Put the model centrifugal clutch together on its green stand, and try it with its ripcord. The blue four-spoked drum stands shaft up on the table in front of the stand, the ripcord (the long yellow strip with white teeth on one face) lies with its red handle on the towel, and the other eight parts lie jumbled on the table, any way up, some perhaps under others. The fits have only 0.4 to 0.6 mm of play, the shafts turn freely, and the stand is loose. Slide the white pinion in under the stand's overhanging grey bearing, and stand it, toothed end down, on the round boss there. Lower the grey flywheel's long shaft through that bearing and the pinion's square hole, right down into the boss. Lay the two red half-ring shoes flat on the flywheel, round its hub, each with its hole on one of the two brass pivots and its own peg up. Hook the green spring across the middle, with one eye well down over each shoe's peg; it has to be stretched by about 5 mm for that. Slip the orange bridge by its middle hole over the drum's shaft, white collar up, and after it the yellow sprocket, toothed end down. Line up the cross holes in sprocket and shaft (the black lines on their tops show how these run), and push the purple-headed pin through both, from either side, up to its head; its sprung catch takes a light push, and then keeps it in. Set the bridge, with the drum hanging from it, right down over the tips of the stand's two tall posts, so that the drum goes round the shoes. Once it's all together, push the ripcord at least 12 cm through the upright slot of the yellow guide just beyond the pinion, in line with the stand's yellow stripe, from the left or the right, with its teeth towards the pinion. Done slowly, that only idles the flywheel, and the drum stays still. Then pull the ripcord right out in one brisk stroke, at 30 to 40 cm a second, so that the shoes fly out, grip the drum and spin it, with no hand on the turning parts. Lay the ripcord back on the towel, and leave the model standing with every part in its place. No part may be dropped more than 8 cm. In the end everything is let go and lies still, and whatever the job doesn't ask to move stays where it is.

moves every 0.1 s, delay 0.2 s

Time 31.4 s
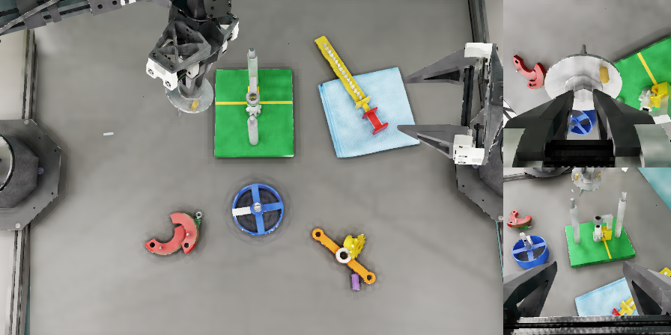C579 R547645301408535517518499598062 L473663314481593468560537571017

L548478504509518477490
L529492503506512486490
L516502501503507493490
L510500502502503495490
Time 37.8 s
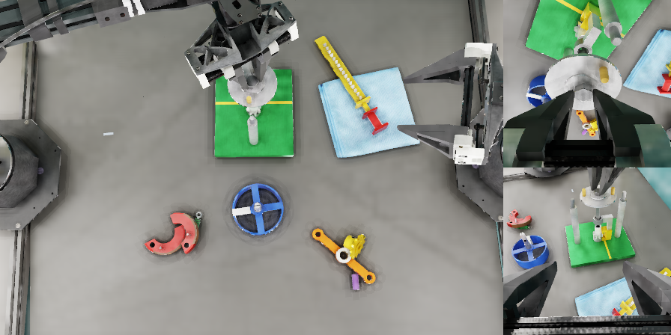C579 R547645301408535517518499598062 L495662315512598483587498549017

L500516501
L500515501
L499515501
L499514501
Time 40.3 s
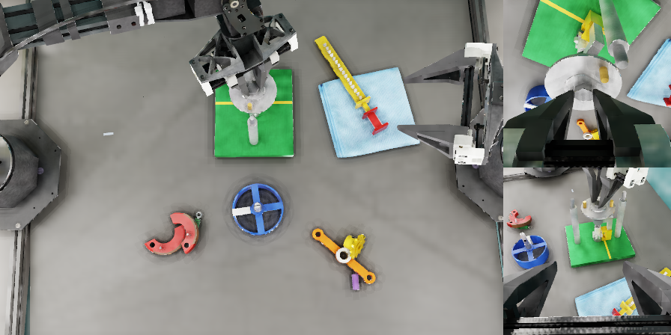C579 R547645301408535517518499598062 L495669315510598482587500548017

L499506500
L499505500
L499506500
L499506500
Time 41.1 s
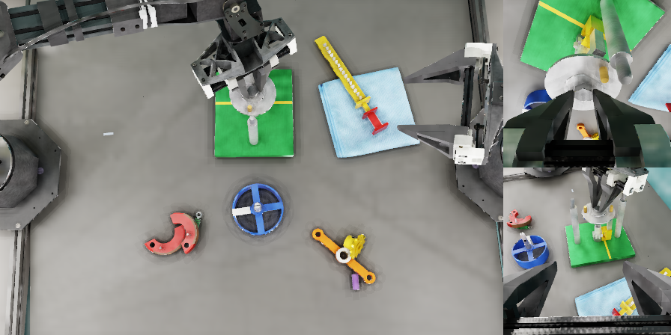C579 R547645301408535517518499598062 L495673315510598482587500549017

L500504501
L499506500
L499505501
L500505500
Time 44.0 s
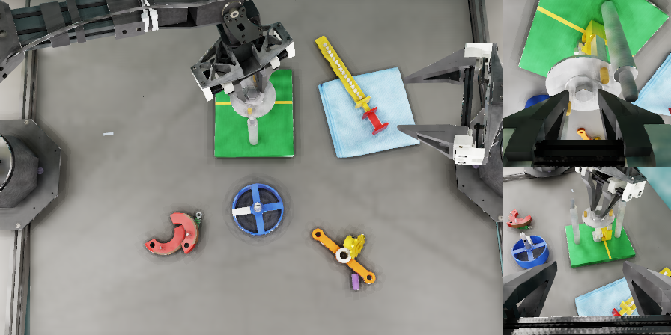C579 R547645301408535517518499598062 L494675315510598482588500548026

L502488499500499499500
L503492498
L503491499
L504491499
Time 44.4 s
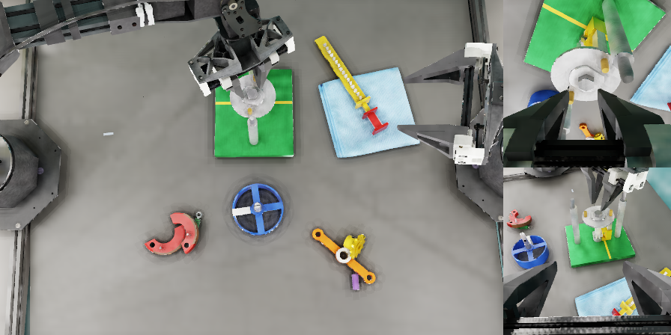C579 R547645301408535517518499598062 L494672315509598482588501548026

L504491499
L504491499
L504491499
L504492498
L502494499
L502494499
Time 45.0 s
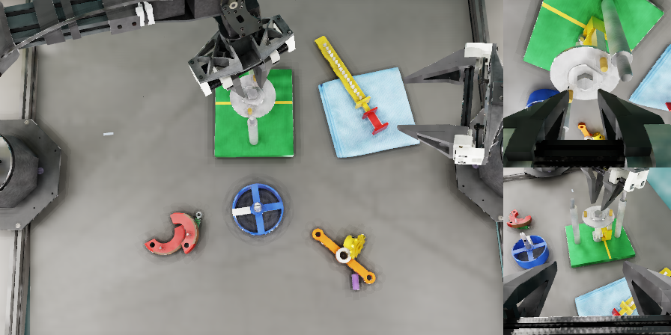C579 R547645301408535517518499598062 L494671316509598482587501548026

L501496499
L501498500
hold
hold
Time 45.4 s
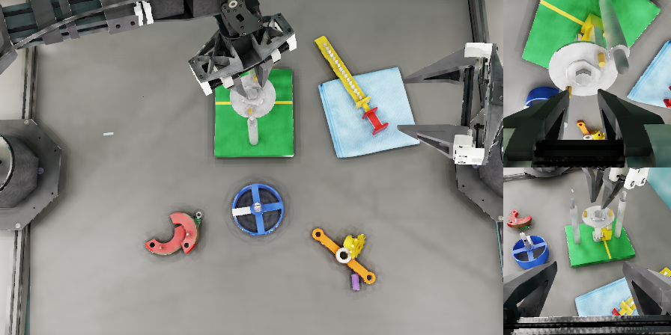C579 R547645301408535517518499598062 L494670315510598482588500548026

hold
L492501492500504500500
L484502485501508501500
L469503471502516501500
L459503462503523501500
L450504452505531500508
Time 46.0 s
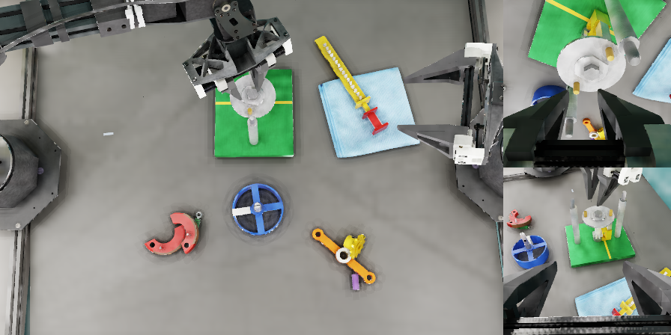C579 R547645301408535517518499598062 L492669312510598482590499543026

L446508447506536500508
L446514441506542500510
L449518439507546499506
L455523438507550499508
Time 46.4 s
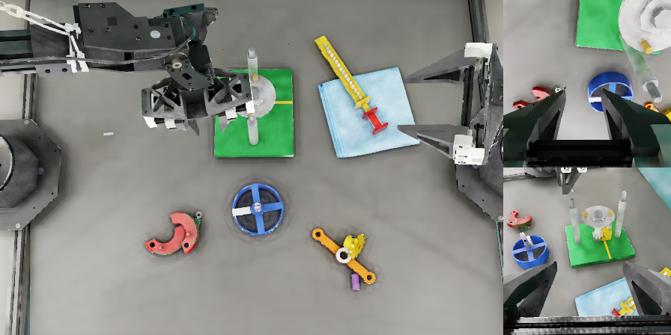C579 R547645301408535517518499598062 L474668292506599486600494499035

L460526438507553499506
L467534439507554501508
L473541440507554503506
L481542449506545503506
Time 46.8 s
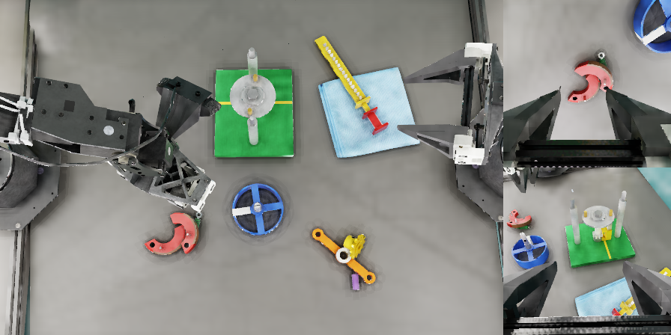C579 R547645301408535517518499598062 L463673272503600492584493446044

L485542459506537503500
L491534477504522502500
L494528490503513502500
L495520500502505503500
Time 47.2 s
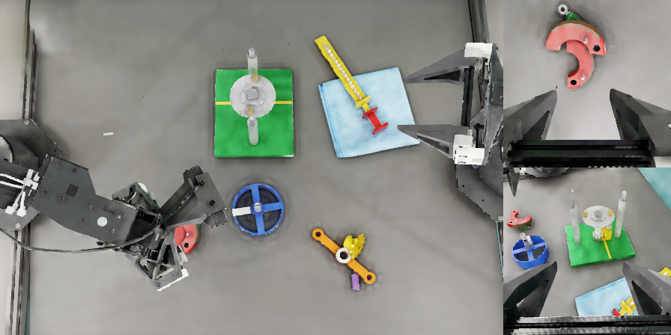C579 R547645301408535517518499598062 L458683252502600497542496409051

L496513503502502503500
L495512503502502503500
L495512504502501503500
L494512504502501504500
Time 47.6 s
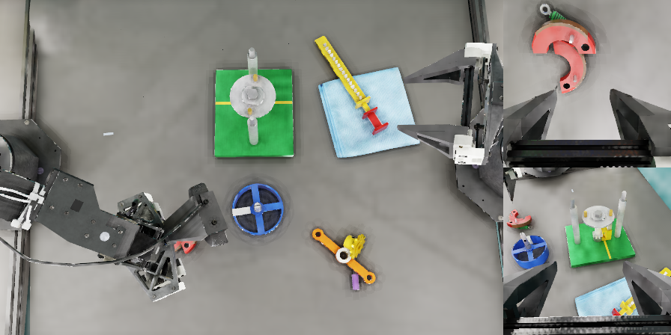C579 R547645301408535517518499598062 L459685251503600497539496408051

L494512504502501504500
L494511504502501503500
L495512503502501503500
L495510503501501503500
L496507502
L498503501
hold
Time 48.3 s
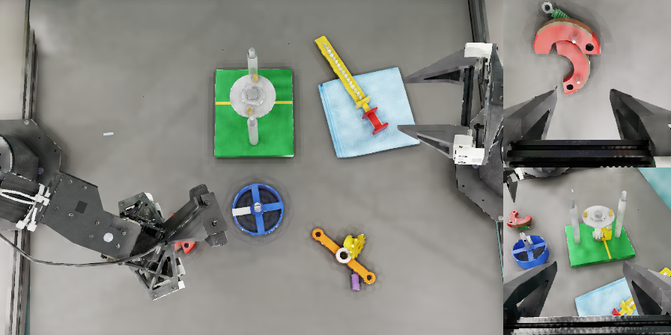C579 R547645301408535517518499598062 L457687251501600498538498407051

hold
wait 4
L501504501
L500508502501500501500
L501511503501499500489
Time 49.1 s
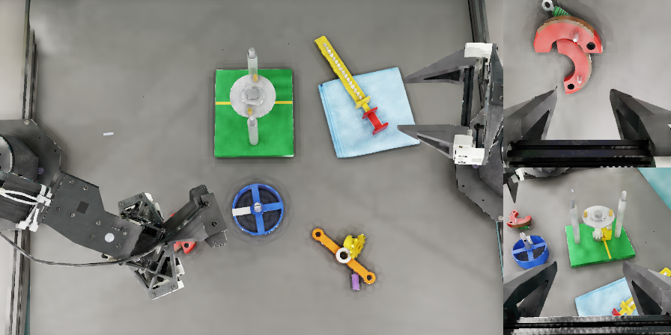C579 R547645301408535517518499598062 L457688251500600498538498407051

L502514504501499500489
L503513504501499499489
L502513503501499500495
L502510501
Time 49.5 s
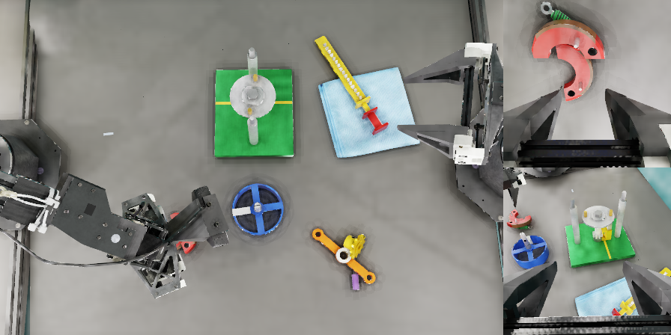C579 R547645301408535517518499598062 L457692252500600499538499407040

L501508501
L501507501
L500506500
L500507500
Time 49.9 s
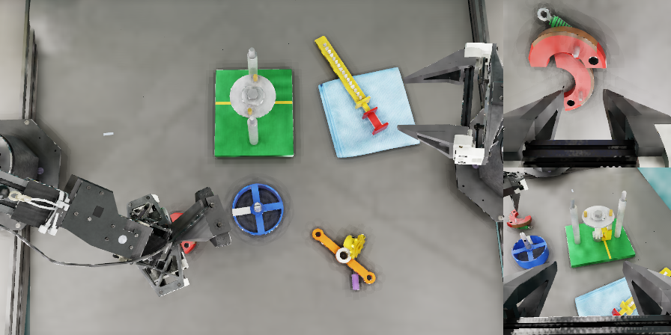C579 R547645301408535517518499598062 L458695252500600499538499407037

L500507501
L499507500
L499508501
L500508501
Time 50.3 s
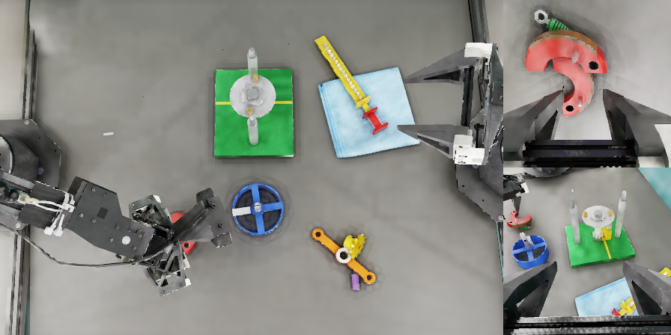C579 R547645301408535517518499598062 L458698252500600499538499407037

L500507500
L500505500
L500503500
hold
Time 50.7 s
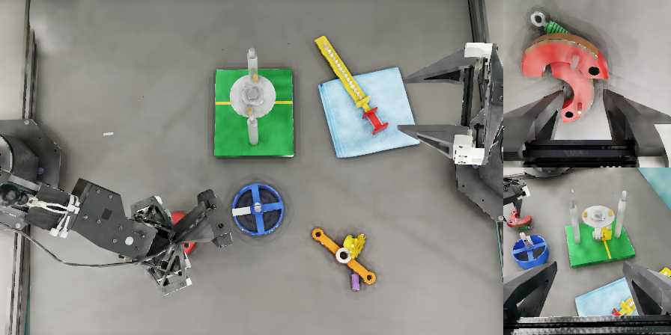C579 R547645301408535517518499598062 L458700252500600499538499407037

hold
hold
hold
hold
hold
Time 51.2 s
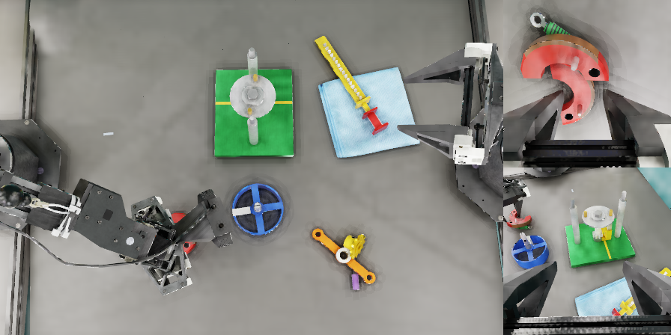C579 R547645301408535517518499598062 L458700252500600499538499408037

L500500500500500500464
L500500500500500499464
L500500500500500499478
L500500500500500499481
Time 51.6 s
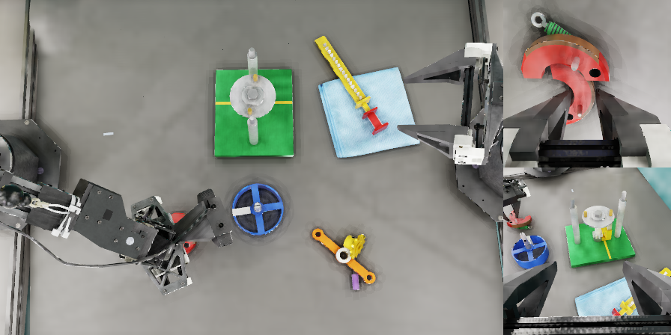C579 R547645301408535517518499598062 L458700252500600499538500408021

L500500500500501500481
L500500501500501500481
L497494498
L494489495499502499490
L498476493499502498490
L503465491498501496490
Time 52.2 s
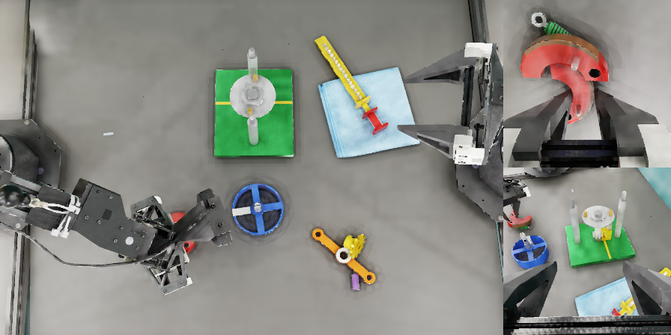C579 R547645301408535517518499598062 L457700252499600500539500408020

L505466494499500497490
L504472496
L501484498499501499490
L501492498499501499490
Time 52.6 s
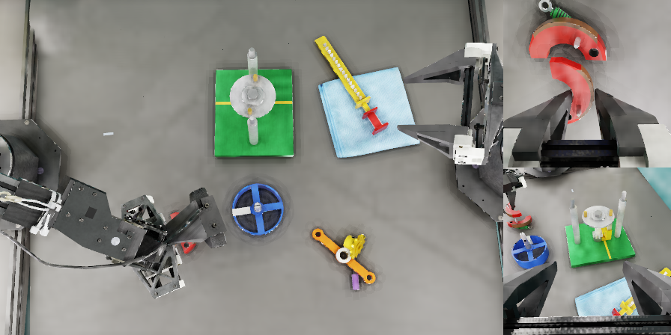C579 R547645301408535517518499598062 L456693252500600500538500408020

L502494498
L502495497
L503494498
L503494497
L503494498
L502494497
L503495498
L502496498
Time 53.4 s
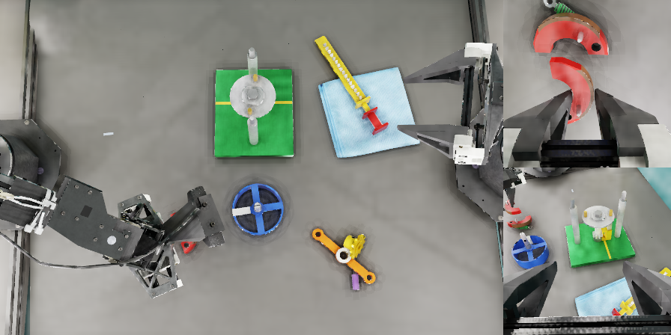C579 R547645301408535517518499598062 L455691252499600500538500408020

L502497498
L502498498
L501499499
L501499498
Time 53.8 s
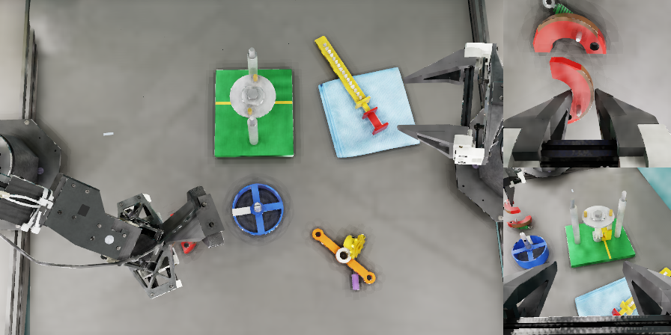C579 R547645301408535517518499598062 L456691252500600499538499408020

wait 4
L504491504499498498490
L508482508498497496490
L514465515497494492490
L518452520496492489490
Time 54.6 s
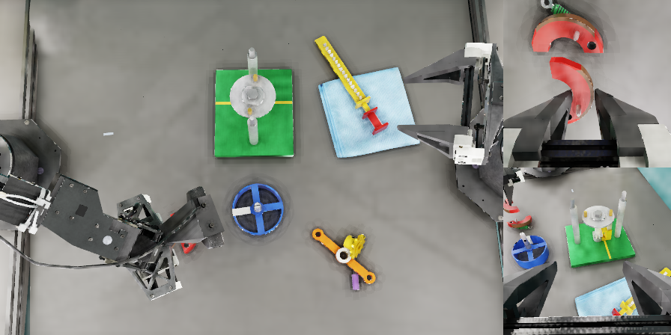C579 R547645301408535517518499598062 L456689251502600498538498408020

L523440527495490487490
L525436531495489487490
L528436537497488488490
L530437539497487489490
